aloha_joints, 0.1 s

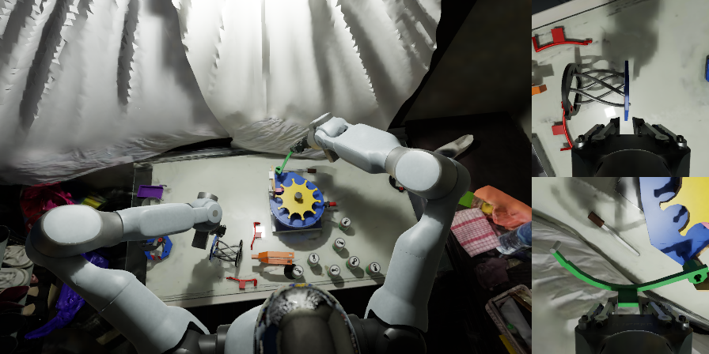R joints -125 -74 59 78 -49 26 7, 671 -113 202, 41 28 -87, -57 82 0, 30. L joints 119 49 -58 -121 26 -27 40, 374 207 108, 9 2 -100, 29 96 5, 19. Camera 14 46 1230, 46 -3 -89, -8 -100 0
[2.085, 0.863, -1.006, -2.115, 0.448, -0.466, 0.693, 0.19, -2.180, -1.283, 1.033, 1.366, -0.863, 0.450, 0.124, 0.29]

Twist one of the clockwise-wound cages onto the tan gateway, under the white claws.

[2.085, 0.863, -1.006, -2.115, 0.448, -0.466, 0.693, 0.20, -2.192, -1.287, 1.033, 1.362, -0.861, 0.444, 0.119, 0.00]
